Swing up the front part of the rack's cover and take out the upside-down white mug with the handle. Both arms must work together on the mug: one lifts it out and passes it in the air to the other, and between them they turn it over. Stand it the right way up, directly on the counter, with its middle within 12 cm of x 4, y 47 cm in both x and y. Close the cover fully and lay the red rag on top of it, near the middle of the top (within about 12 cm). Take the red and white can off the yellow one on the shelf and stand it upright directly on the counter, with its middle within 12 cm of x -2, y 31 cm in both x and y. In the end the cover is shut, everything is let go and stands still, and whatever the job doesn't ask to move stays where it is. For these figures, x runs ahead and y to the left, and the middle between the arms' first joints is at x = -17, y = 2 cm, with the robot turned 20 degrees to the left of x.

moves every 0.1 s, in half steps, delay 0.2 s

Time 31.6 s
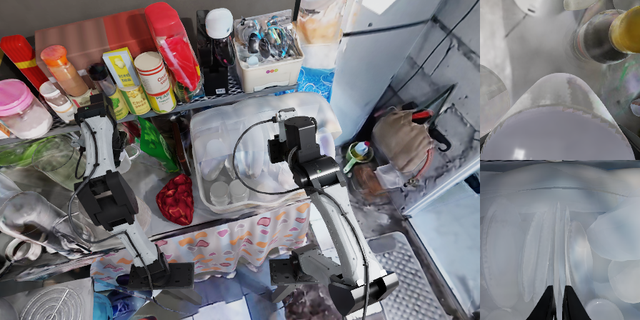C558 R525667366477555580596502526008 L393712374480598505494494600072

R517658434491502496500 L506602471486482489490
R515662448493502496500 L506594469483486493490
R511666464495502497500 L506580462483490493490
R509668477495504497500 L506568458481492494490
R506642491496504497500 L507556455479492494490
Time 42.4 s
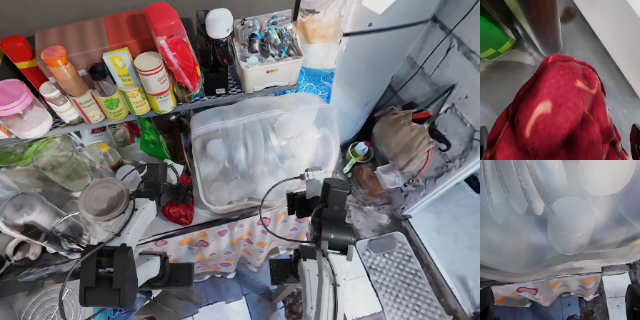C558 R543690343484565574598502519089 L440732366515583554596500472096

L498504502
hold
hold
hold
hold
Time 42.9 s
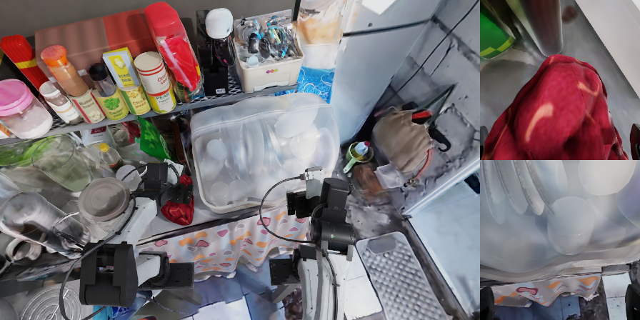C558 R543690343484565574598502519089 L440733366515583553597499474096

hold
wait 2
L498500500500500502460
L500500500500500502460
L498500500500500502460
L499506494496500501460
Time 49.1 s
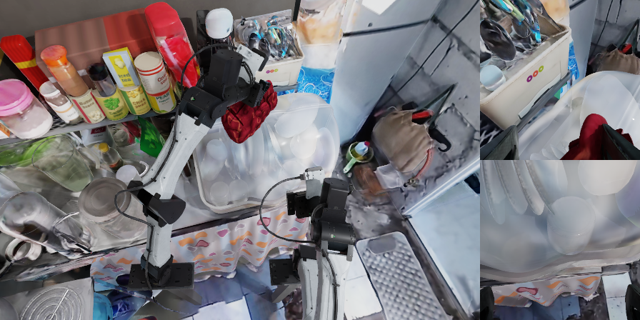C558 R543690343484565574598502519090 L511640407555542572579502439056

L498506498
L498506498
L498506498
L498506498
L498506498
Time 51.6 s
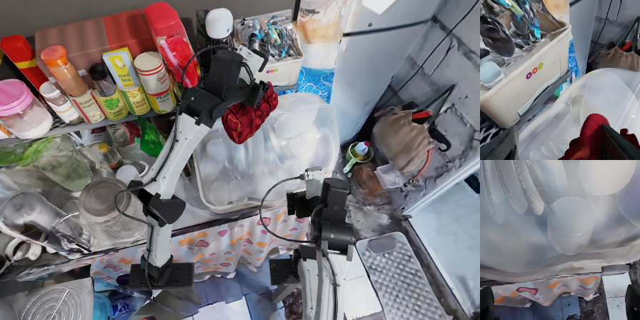C558 R543690343484565574598502519090 L511642407555543572579502439056

hold
hold
hold
hold
hold
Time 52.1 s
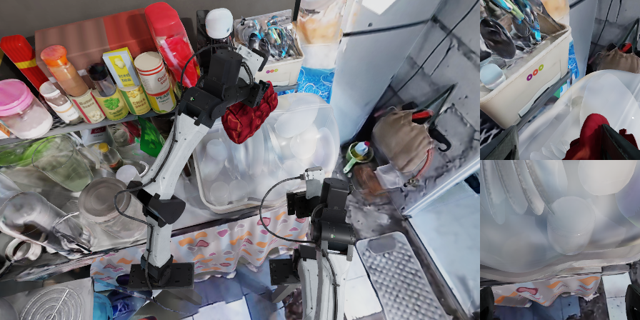C558 R543690343484565574598502519090 L510641406555543572579502439056

hold
L505512507500500502514
L509522514
L514530521500500502509
L517538526
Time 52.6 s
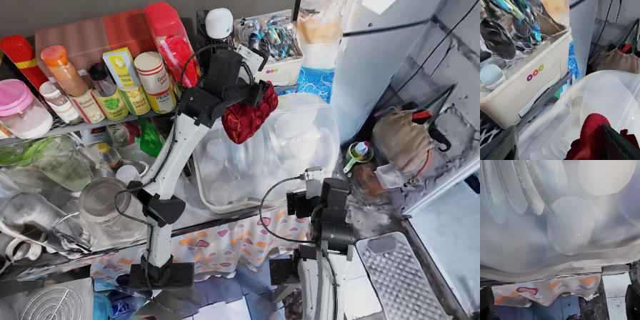C558 R543690343484565574598502519090 L510641406555542572579502439068

L516538524500500500507
L513536519500500500508
L508536512500500502516
L506538509497500504512
L506540509495500503518
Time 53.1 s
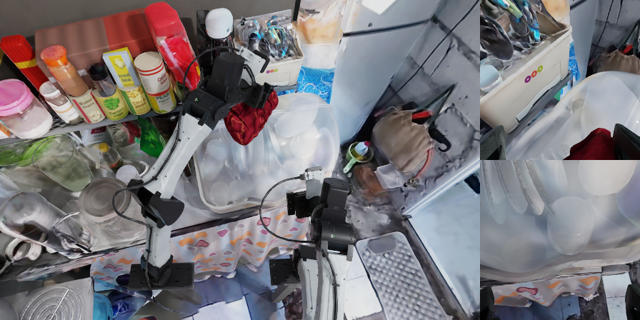C558 R543690343484565574598502519090 L512644409555541573579503439079

L506544509495500505513
L506544509495502505507
L507542507493502505500
L498518498493500507500
L490494490493500507500
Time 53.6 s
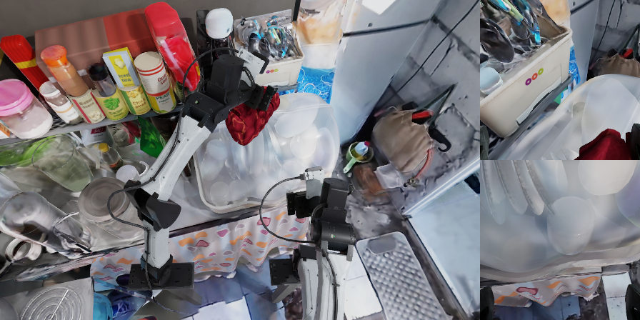C558 R543690343484565574598502519090 L512643409556538574579503439096

L480472478495500505500
L475464471497500504500
L467490461490500508500
L459502451485498511500
L456500446485498511500
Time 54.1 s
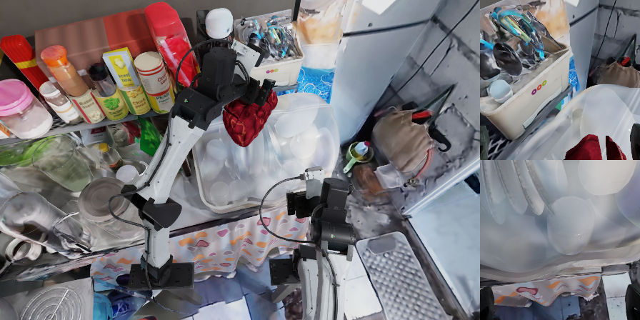C558 R543690343484565574598502519090 L508633403556536574579503439096

L446490436491490506500
L439488429493484505500
L435496426493478503500
L458504455493482503500
L449518478491476502500
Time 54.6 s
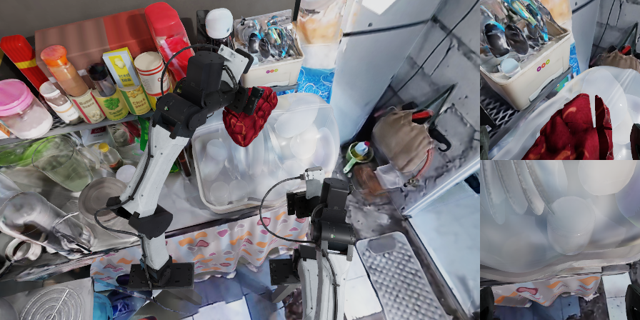C558 R543690343484565574598502519090 L498629389552540575582503442096

L438534492489472504500
L432542493487470505500
L418532500489468504494
L408522512493466503494
L399530525491464504500
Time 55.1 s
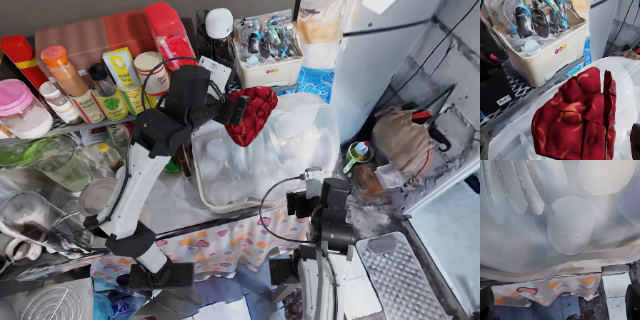C558 R543690343484565574598502519090 L485628382540542581589501455093

L426534524491472504500
L430536525489474504495
L425538526489474504495
L409538527489470504500
L427534520491476502500
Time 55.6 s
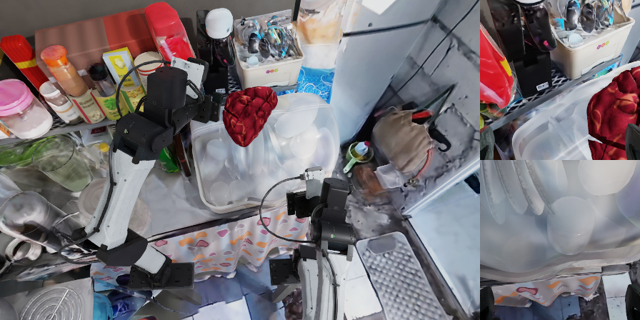C558 R543690343484565574598502519090 L468630385524544587596500473087

L431534521491478502500
L427534528493478503500
L420536535493474503500
L422538544494474501500
L431534547498476500500
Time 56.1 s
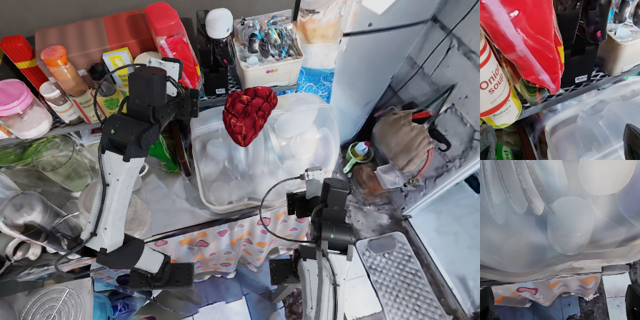C558 R543690343484565574598502519090 L452634388509547588599500490087

L439532549500480500500
L462526539500486500500
L468520536500488500500
L471520535502490500500
L466524538500488500500
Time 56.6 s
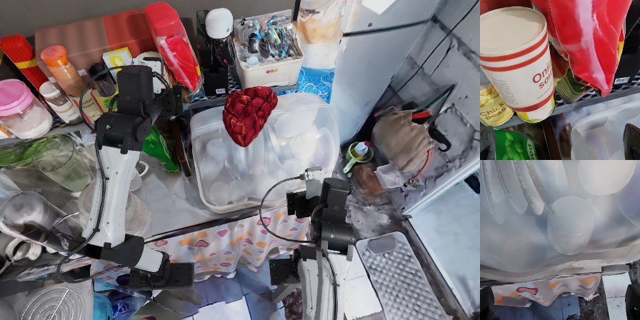C558 R543690343484565574598502519090 L443637392500547588600500500087

L470530537498488500500
L475524534498490500500
L479528533498492500500
L477532534496492501500
L479534535496492501500
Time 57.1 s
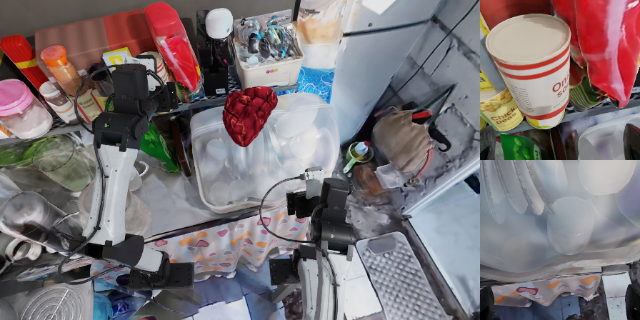C558 R543690343484565574598502519090 L437637394496545589600500505087

L479532533496492501500
L484530531496492501500
L486530528494494501500
L489530526494494501500
L489526522496496501500
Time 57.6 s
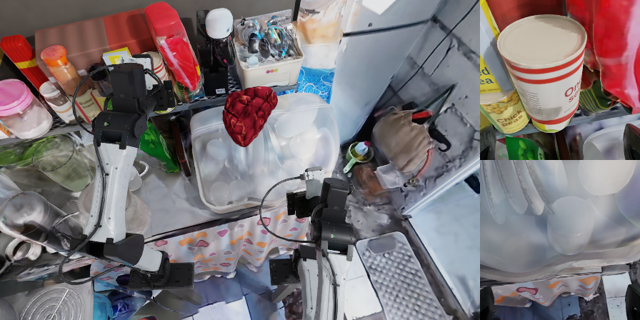C558 R543690343484565574598502519090 L436638396494545589600500507087

L490524520496496501500
L490524520496496501500
L492522519
L497518514
L498510508
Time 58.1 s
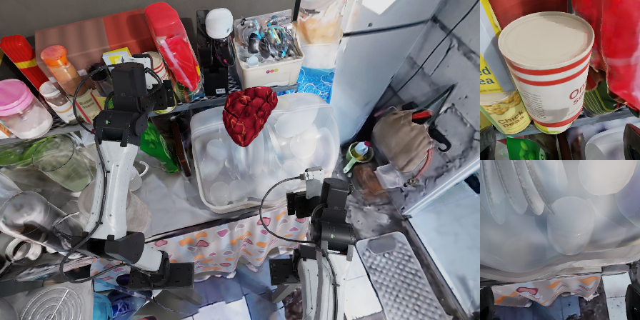C558 R543690343484565574598502519090 L435640398492546588600500509087

hold
hold
hold
hold
hold
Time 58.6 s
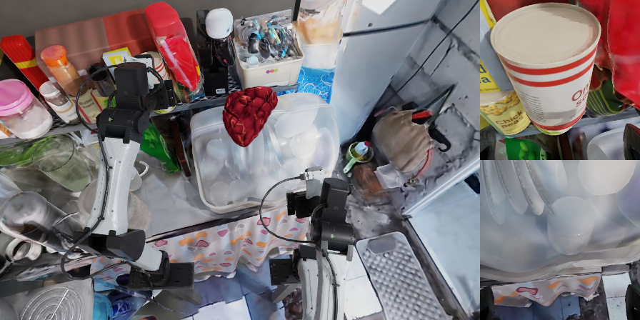C558 R543690343484565574598502519090 L434641399491547588600500510087

L496500520500488500500
L492500539500476500500
L491500553500474500500
L492500549500476500500
L491498535500484500500
L491492525500492498500
L494492519
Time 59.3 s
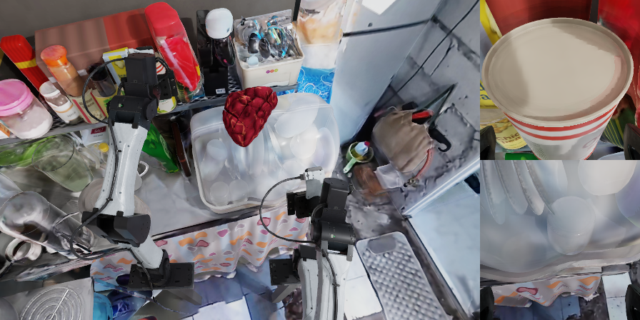C558 R543690343484565574598502519090 L431643409479547586597501523087

L496496518
L497504516
L498506510
L500506508
L502502509
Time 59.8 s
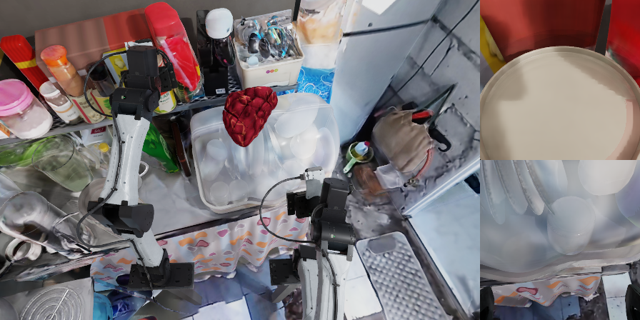C558 R543690343484565574598502519090 L430642413478546586597500525087

L502502513
L503504515
L506504509
L507506505
L508504500
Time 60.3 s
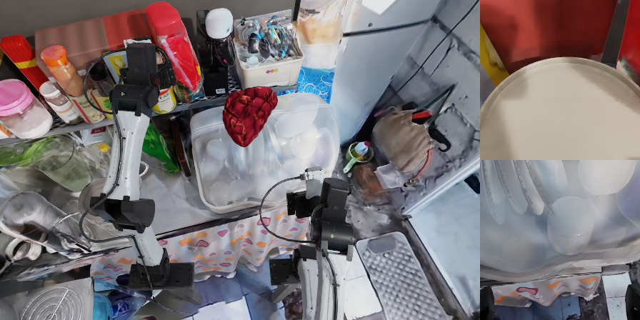C558 R543690343484565574598502519090 L429642416477546586597500526087

L508504500
L506504499
L506504499
L506504499
L506504499
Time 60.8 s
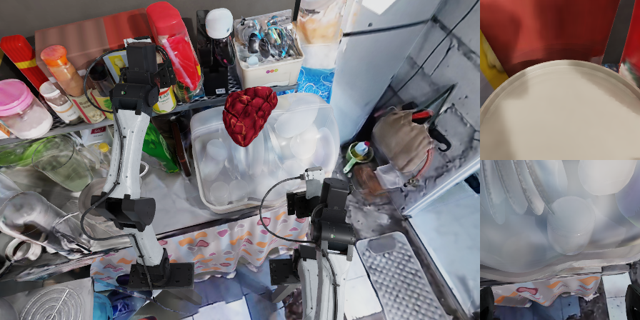C558 R543690343484565574598502519090 L429642416477546586597500526087

L504504499
L504502499
hold
hold
hold
